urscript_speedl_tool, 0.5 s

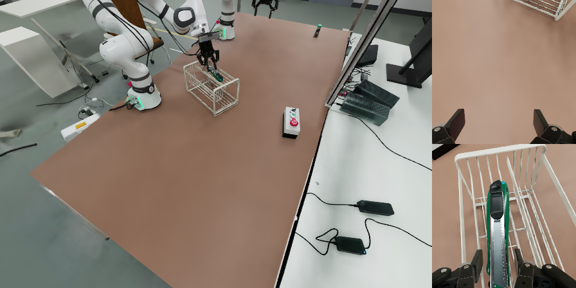R -32 593 997, 26 83 -50, -89 0 -46, 45. L 275 415 1257, -9 98 -17, -87 1 49, 88. Camera 757, -1 80 59, 100 1 0

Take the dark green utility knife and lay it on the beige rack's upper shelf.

speedl(in_tool([0.048, 0.000, -0.119, 0.00, 0.00, 0.00]), a=5) # right
rq_move(124) # right
speedl(in_tool([0.000, 0.000, 0.000, 0.00, 0.00, 0.00]), a=5) # left
rq_move(0) # left
